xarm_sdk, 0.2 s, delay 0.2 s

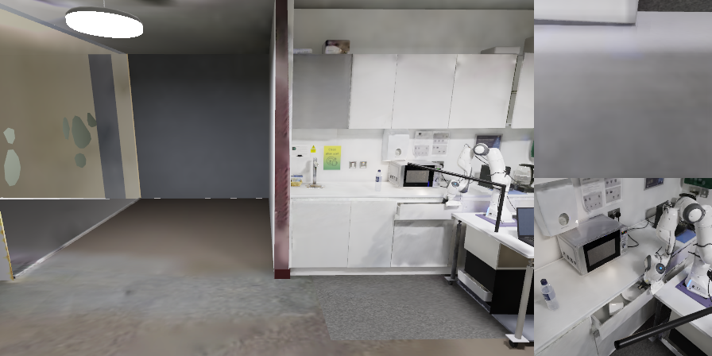R 328 -266 -159, -2 -44 -90, 100 5 -4, 13. Camera 2028 2629 789, 2 -98 -21, -100 -2 0
arm.set_servo_cartesian([328.1, -266.0, -159.2, -177.2, 26.3, 94.2])
arm.set_gripper_position(122)

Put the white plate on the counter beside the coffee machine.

arm.set_servo_cartesian([417.3, -242.0, -116.7, -165.8, 21.1, 108.8])
arm.set_gripper_position(438)
